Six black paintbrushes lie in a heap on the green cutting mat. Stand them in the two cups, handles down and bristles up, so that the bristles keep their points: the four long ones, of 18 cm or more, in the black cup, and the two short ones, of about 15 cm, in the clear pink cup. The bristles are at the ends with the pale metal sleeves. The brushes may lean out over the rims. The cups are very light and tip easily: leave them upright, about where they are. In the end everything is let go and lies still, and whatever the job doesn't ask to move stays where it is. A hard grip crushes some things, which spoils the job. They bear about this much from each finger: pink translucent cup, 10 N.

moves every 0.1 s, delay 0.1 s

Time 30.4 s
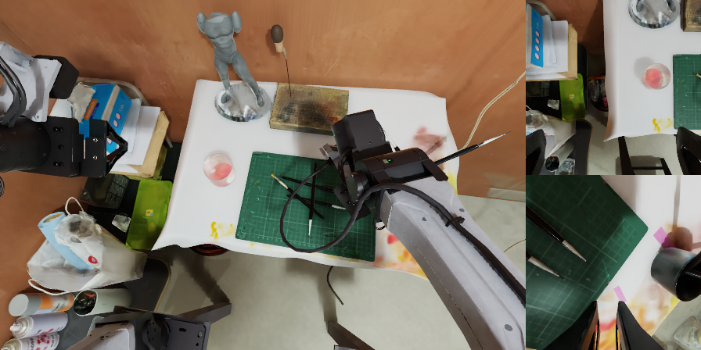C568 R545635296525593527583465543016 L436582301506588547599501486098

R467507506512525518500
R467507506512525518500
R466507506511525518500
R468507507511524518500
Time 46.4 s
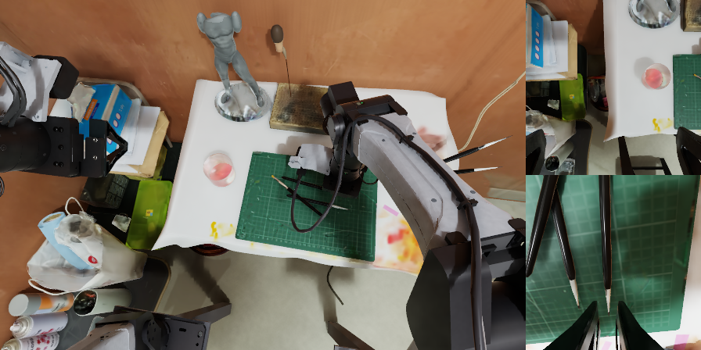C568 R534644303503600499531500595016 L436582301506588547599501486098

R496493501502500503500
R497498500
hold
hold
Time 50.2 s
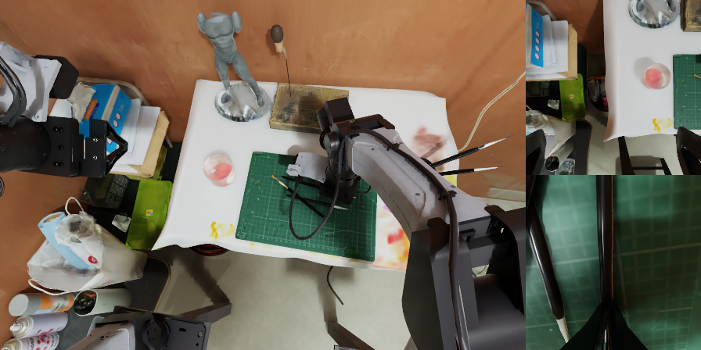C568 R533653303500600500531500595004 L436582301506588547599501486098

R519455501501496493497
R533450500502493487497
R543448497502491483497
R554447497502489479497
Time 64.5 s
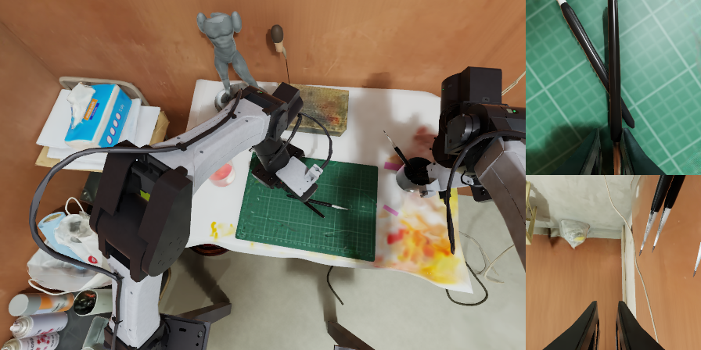C568 R600612294580560501499499600016 L508652305529592474432501427018

L500506499
L500506498
L499506498
L500505498
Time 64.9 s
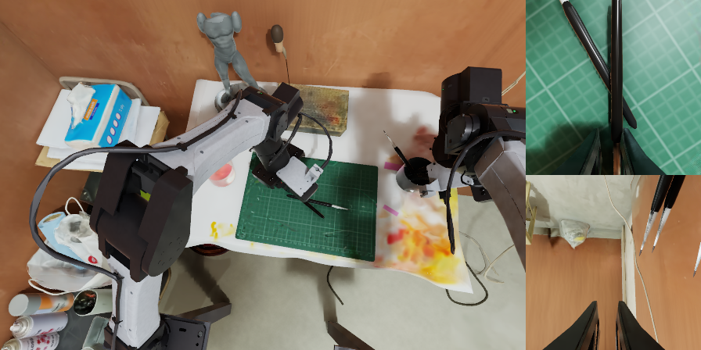C568 R600612294580560501499499600016 L508653305529592475432501427018

L500503500
hold
hold
hold
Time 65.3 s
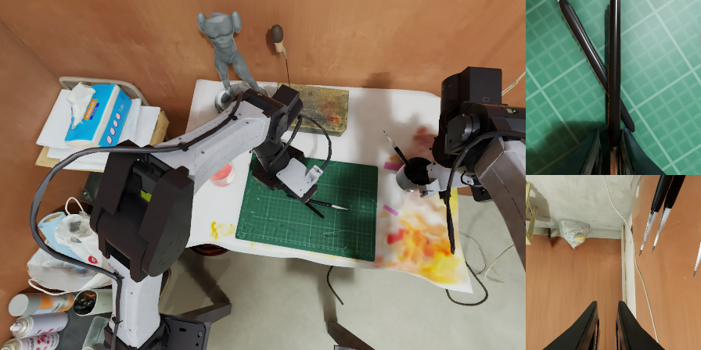C568 R600612294580560501499499600016 L508654305529592474433500426018

L500502500
L500503500
L500503500500500500483
L500503500500500500483
L499503500500500501495
L498503499
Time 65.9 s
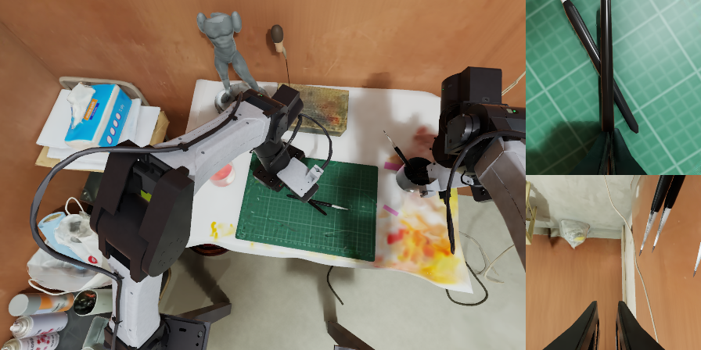C568 R600612294580560501499499600016 L509654305530592475433501426004

L498503499
L498503499
L498493499
L498483499
L488469502502500505497
L479457505504499508497
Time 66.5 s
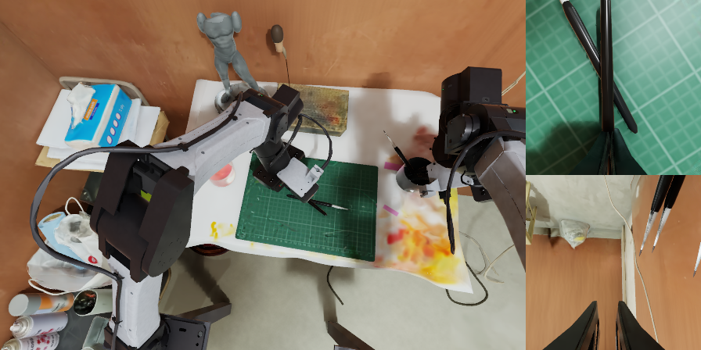C568 R600612294580560501499499600016 L509653305529592474433501426004

L464452512509498513497
L452448516512497516497
L446449520514496517497
L444453522515496518497
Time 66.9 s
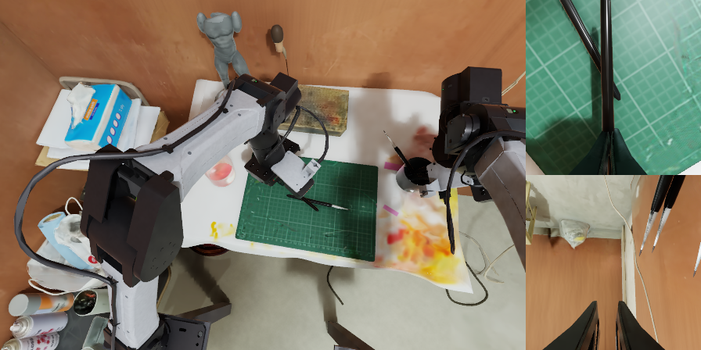C568 R600612294580560501499499600016 L502645308519596479434497425004

L449460519514497517497
L450463517514497517497
L450462518514497517497
L451461519514497516497
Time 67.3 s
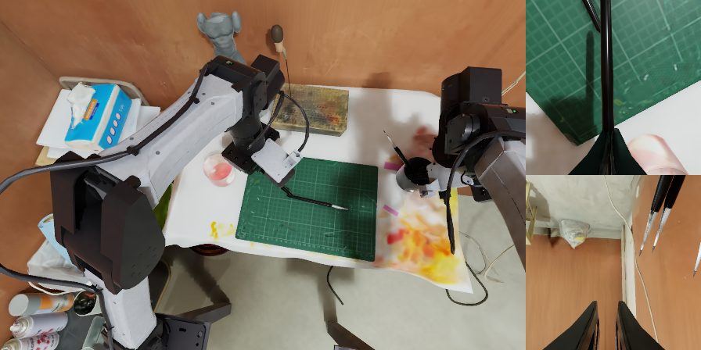C568 R600612294580560501499499600016 L489638313505599490437495422004

L450459520515497516497
L449459519516498516497
L451459517515498516497
L450458518516498516497
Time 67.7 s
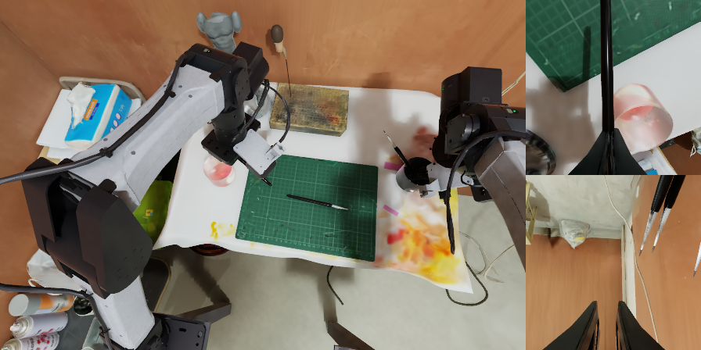C568 R600612294580560501499499600016 L478633318491600501441495419004

L451460518515498516497
L453460517515498516497
L463465513513499512497
L467465511512500511497
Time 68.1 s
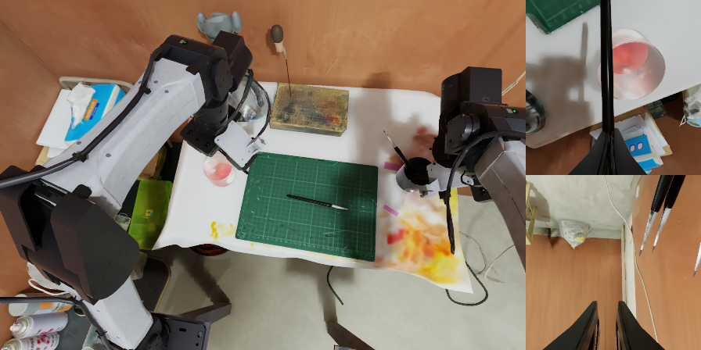C568 R600612294580560501499499600016 L467627323478597510444496417004

L470467510511500509497
L471469510511499509497
L473470509511499508497
L476472508510500507497
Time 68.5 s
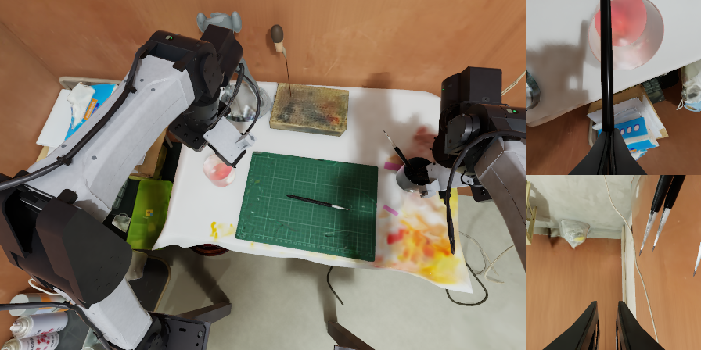C568 R600612294580560501499499600016 L461624325471595515445496417004

L478473507509500506497
L478474506508500506497
L479475505508499506497
L479475505508499506497
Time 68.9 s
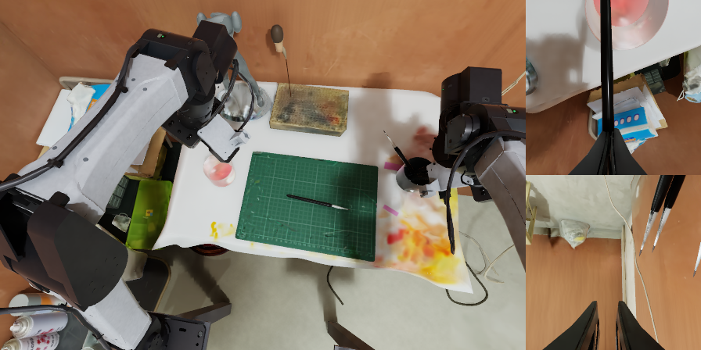C568 R600612294580560501499499600016 L458622327467593519445497417004

L481475504508499505497
L483476502507500504497
L486477501506500504497
L487478501506500503497
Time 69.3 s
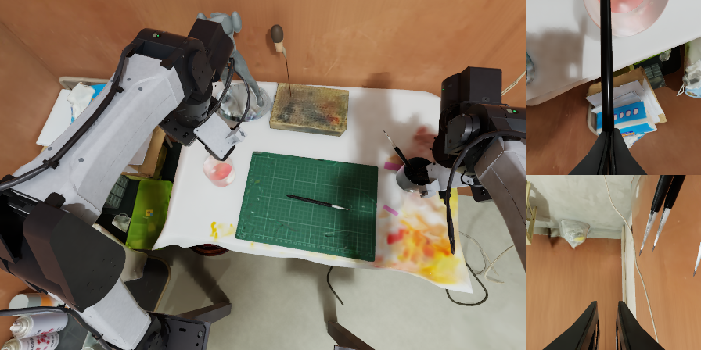C568 R600612294580560501499499600016 L456621328465591520445498416004

L488479501506500503497
L488479501505500503497
L489481500505499502497
L493488500503499502497
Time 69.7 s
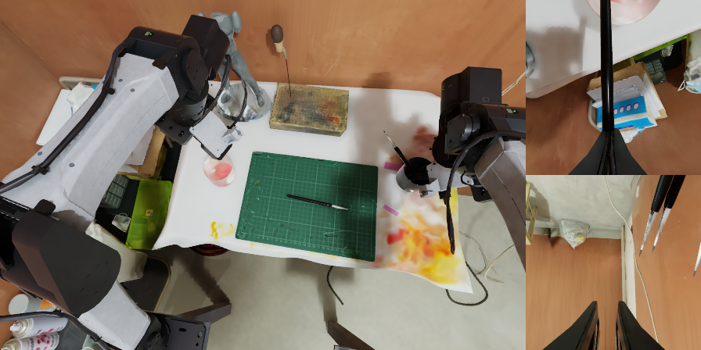C568 R600612294580560501499499600016 L454618328464590524445500416004

L497495500
hold
hold
hold
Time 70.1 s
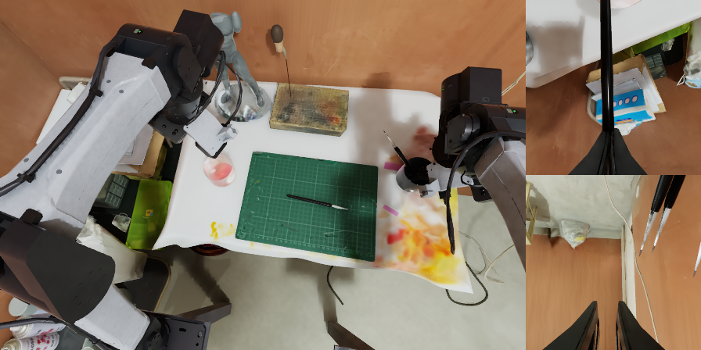C568 R600612294580560501499499600016 L452615328462589525446501416004

hold
L502501501
L501502501
L501503500
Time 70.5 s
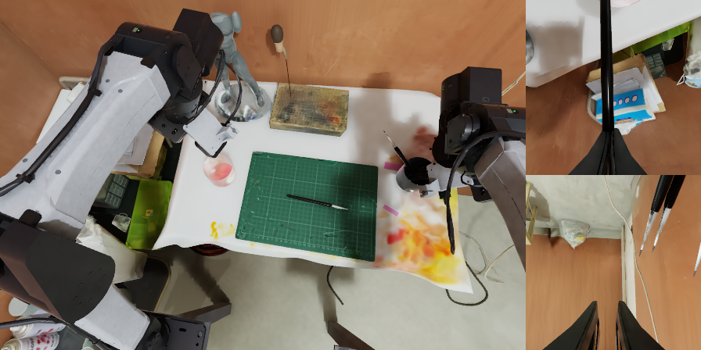C568 R600612294580560501499499600016 L452615328462589525446501416004

L501503500
L501503500
L506517500
L512531500
L510531500498500500497
L513533499
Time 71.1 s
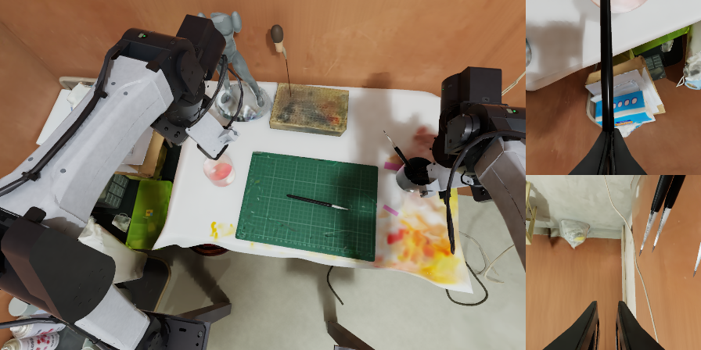C568 R600612294580560501499499600016 L453619327462589524446500416004

L512530499
L510528497
L509525497
L508521499
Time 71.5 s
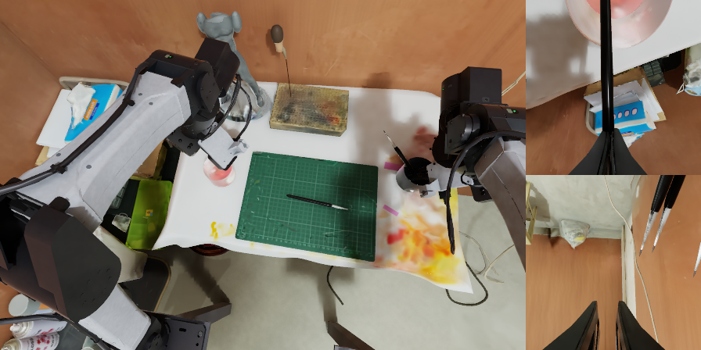C568 R600612294580560501499499600016 L456627326462590523445498416004

L507520498
L507515498
L506513499
L505512498
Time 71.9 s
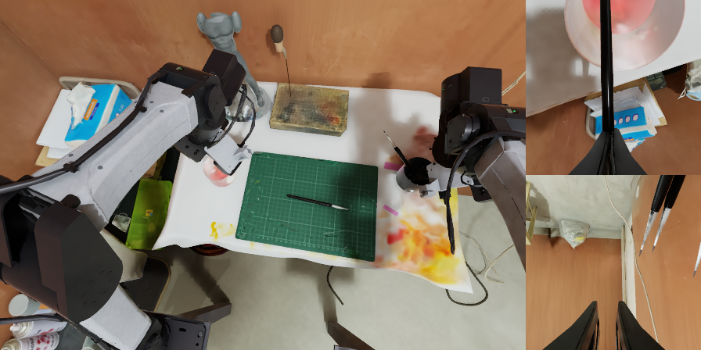C568 R600612294580560501499499600016 L457631325462590524446499416004

L504514496
L504513496
L504511496
L503510496
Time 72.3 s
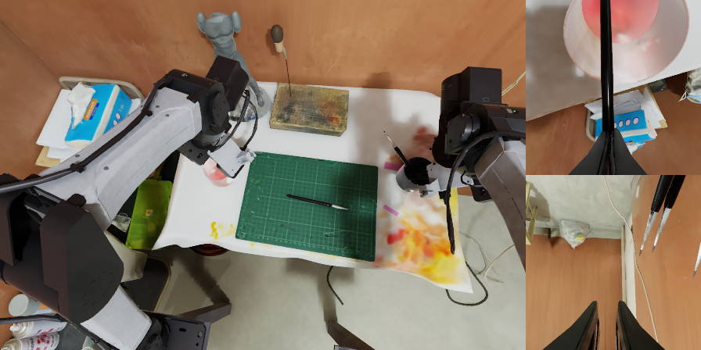C568 R600612294580560501499499600016 L458633325462590524446499416004

L502509496501500499514
L502507497501500499514
L502504498501500499511
L502501499
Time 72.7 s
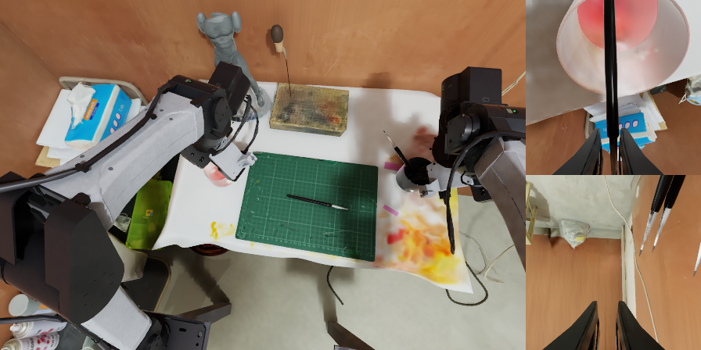C568 R600612294580560501499499600016 L458636324462590523446499416016

L502501498
L502501498
L502500498
L502499499
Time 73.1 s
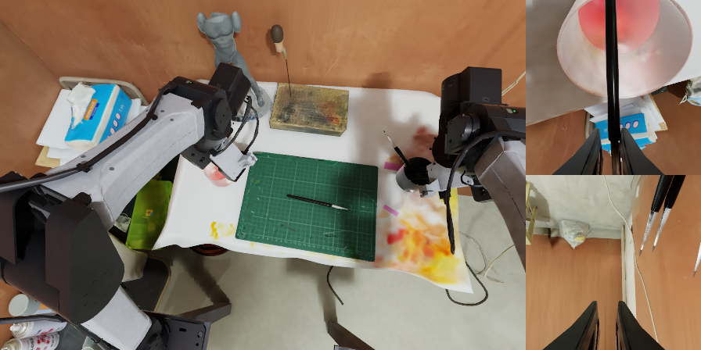C568 R600612294580560501499499600016 L459636324462590524446499416016

L501498500
L500498500
L500498499
L500497500
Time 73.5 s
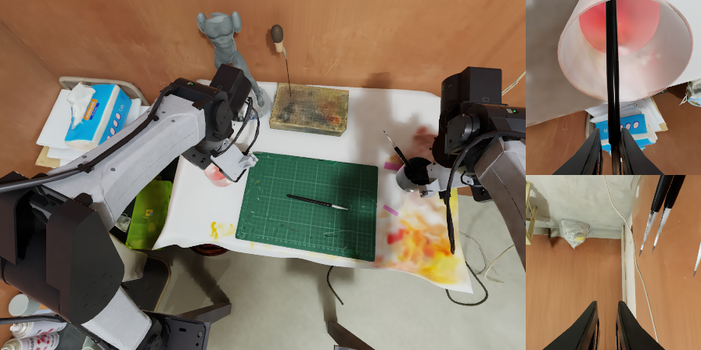C568 R600612294580560501499499600016 L459637324462590524446500416016

L500498500
hold
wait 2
L512492494500499499500
L524485489499498497500
